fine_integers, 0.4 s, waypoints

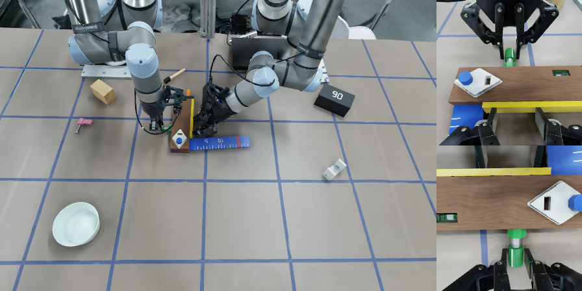R 361 -162 22, 0 0 -100, 100 0 0, 27. L 355 -36 26, 0 -67 -74, -100 0 0, 56. Camera 891 -2 803, -51 5 -86, 1 100 5
36107,-16227,2168,-22231,-22150,2,2737,35465,-3611,2592,17895,-18006,6898,5631

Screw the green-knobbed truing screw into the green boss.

35585,-16278,2349,-23956,-23898,-4676,2776,35462,-3611,2590,17884,-17999,6904,5639
